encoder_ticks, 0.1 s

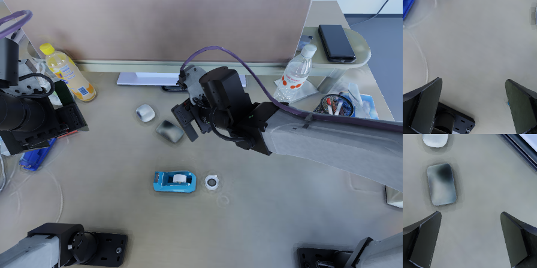R joints 46 107 67 4 -1 -1, 344 57 100, 55 61 -57, 74 -67 0, 82. L joints 1 64 63 -61 -15 -25, 233 344 185, 44 26 -86, 50 -87 -1, 87. Camera 55 5 554, 46 6 -89, 6 -100 -3
2575,3263,2816,2097,2034,2037,82,2062,2776,2763,1349,1882,1765,87

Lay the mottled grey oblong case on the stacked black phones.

2610,3343,2872,2137,2013,2023,82,2062,2776,2763,1349,1882,1765,87
